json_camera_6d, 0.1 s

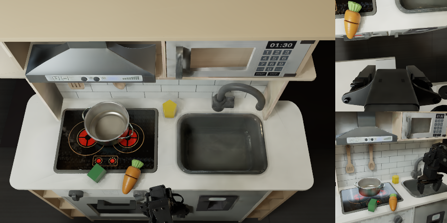R -5 213 724, 6 32 94, 100 6 -8, 50. Camera 869, -2 -46 -89
{"arm": {"position": [-0.005, 0.213, 0.724], "rotation": [0.079, -0.944, 0.319, 0.995, 0.057, -0.078], "gripper": 0.050}}

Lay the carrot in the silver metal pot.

{"arm": {"position": [-0.032, 0.197, 0.746], "rotation": [0.109, -0.954, 0.281, 0.992, 0.086, -0.093], "gripper": 0.050}}
